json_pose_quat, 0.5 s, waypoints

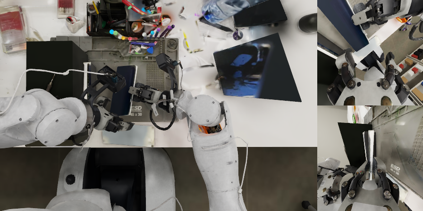R 367 -128 107, 28 84 -46, -7 -46 -89, 11. L 286 -94 163, 1 -43 -90, -53 -77 36, 89. Camera 288 -202 861, 4 -1 -100, 1 -100 1
{"right": {"position": [0.367, -0.128, 0.107], "rotation": [0.509, -0.848, 0.103, -0.103], "gripper": 0.011}, "left": {"position": [0.286, -0.094, 0.163], "rotation": [0.211, 0.938, -0.267, 0.066], "gripper": 0.089}}

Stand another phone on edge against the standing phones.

{"right": {"position": [0.380, -0.071, 0.052], "rotation": [0.498, -0.864, 0.030, -0.064], "gripper": 0.000}, "left": {"position": [0.235, -0.065, 0.154], "rotation": [0.131, 0.786, -0.591, 0.123], "gripper": 0.090}}
